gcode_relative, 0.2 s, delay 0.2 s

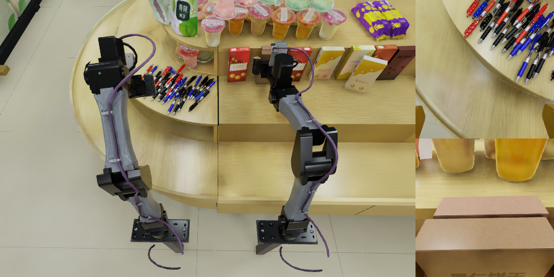R 585 -185 277, 98 0 -21, 0 -100 0, 93. L 364 293 351, 56 9 -83, 17 -99 0, 92. Camera -162 34 944, 51 3 -86, 1 -100 -2

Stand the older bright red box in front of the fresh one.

T1 G91 G1 X0.1 Y0.1 Z34.4 A0.2 B0.6 C0.0 S93.0
T2 G91 G1 X0.0 Y0.0 Z0.0 A0.0 B0.0 C0.0 S93.0
